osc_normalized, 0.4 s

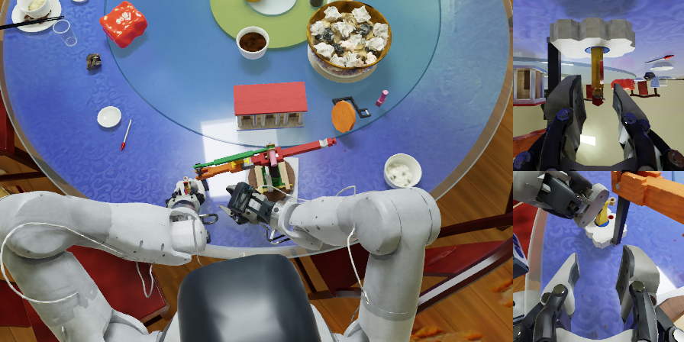R 369 72 116, 36 88 -31, 93 -38 0, 40. L 399 181 98, 68 12 -72, -19 98 -2, 28. Camera 58 -22 1139, 36 1 -93, 1 -100 -1

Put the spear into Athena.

[0.000, 0.000, 0.000, 0.000, 0.000, 0.000, 0.36, -0.015, 0.167, 0.179, -0.053, 0.296, -0.032, 0.54]
